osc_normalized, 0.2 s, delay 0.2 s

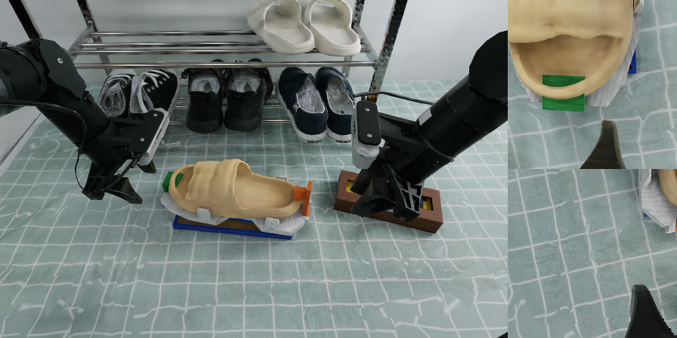R 273 -114 184, 9 40 -91, 98 -20 1, 31. L 344 219 139, 8 -26 -96, -97 20 -14, 55. Camera 2 35 527, 69 0 -72, -1 -100 0

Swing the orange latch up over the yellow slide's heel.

[0.006, 0.004, 0.002, -0.008, 0.007, 0.003, 0.35, 0.000, 0.000, 0.000, 0.000, 0.000, 0.000, -0.17]
